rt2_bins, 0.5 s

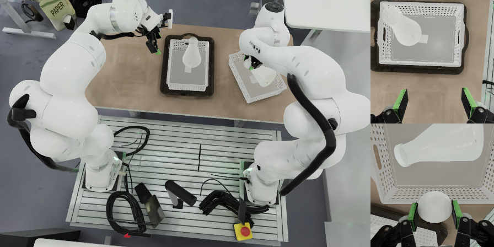R 496 -286 147, 0 -1 -100, -89 -46 1, 52. L 472 151 256, 3 -33 -94, -99 -10 1, 82. Camera -240 -9 1137, 37 1 -93, 8 -100 2

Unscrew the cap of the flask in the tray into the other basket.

0 124 118 124 128 128 118 217 121 135 132 147 129 129 0
